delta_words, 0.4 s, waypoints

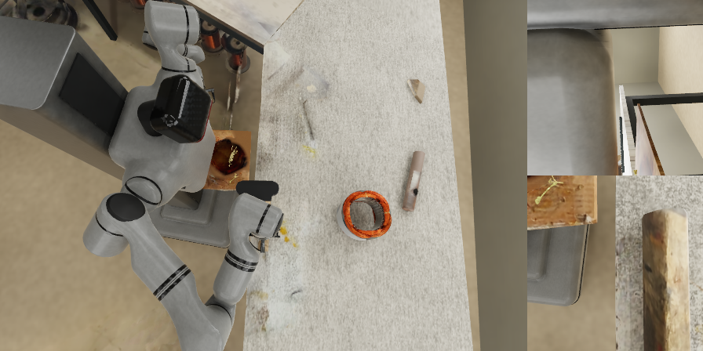R 2 812 53, 3 100 -3, 100 -3 -5, 28. L -193 868 399, 27 -2 -96, 5 100 -1, 3. Camera 859, 0 96 27, 100 0 0

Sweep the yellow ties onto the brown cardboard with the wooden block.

R right 12 near 36 cw 1 close 28 L right 42 up 14 away 6 ccw 2 close 3
